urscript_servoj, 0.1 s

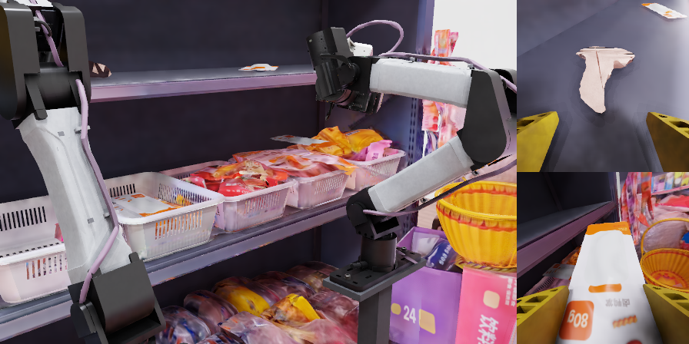R joints -2 37 42 -26 63 29, 183 -402 307, 40 -90 -17, -91 -37 -16, 75. L joints 7 116 140 -82 57 52, 436 165 375, 39 -80 -47, -89 -45 3, 94. Camera -482 489 412, 71 -66 -25, -68 -73 0
servoj([-0.0270, 0.6454, 0.7291, -0.4621, 1.0999, 0.5081]) # right
rq_move(51) # right
servoj([0.1187, 2.0265, 2.4496, -1.4361, 0.9906, 0.8994]) # left
rq_move(0) # left

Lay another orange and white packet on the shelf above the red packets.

servoj([0.1309, 0.7793, 1.0592, -0.9802, 1.2198, 0.7241]) # right
rq_move(57) # right
